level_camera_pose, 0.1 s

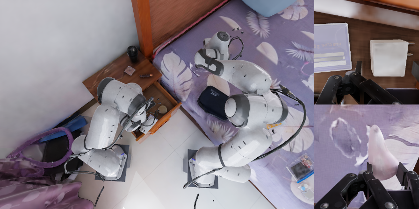R 315 994 635, -10 99 13, -69 3 -72, 44. L -114 1302 239, -3 99 -13, -64 -11 -76, 83. Camera 1163, 1 95 31, 100 -1 0
R579748409490599513431503428044 L471826310497599487436489424083

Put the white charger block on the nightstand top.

R579748409490599513431503428004 L471829310498599488436489424042
